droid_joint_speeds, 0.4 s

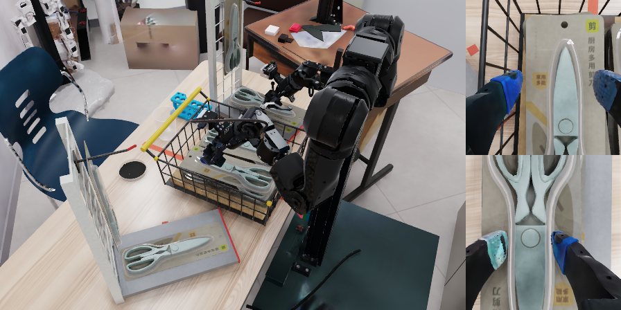R joints -8 26 4 91 25 -4 -47, 298 -271 93, 58 -7 -81, -12 -99 0, 38. L joints -5 -2 25 104 5 28 70, 321 78 160, 63 4 -78, 5 -100 -1, 61. Camera -96 742 965, 32 -62 -72, -89 -46 0

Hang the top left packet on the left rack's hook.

[0.08, 0.00, -0.02, -0.17, -0.03, 0.04, 0.09, 0.85, -0.05, -0.03, 0.07, -0.04, -0.04, 0.05, -0.01, 0.32]
